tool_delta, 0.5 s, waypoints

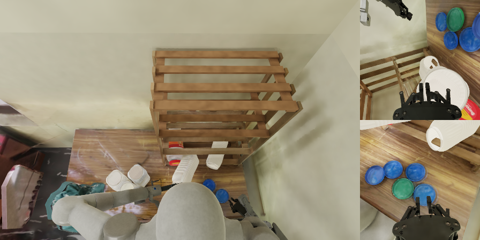R 332 1242 122, -43 67 61, 82 0 58, 15. L 19 1166 205, 90 34 27, -36 93 2, 5. Camera 1412, 1 87 49, 100 -1 0

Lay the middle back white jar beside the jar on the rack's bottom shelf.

R500500500500500500501 L435542631475493534495
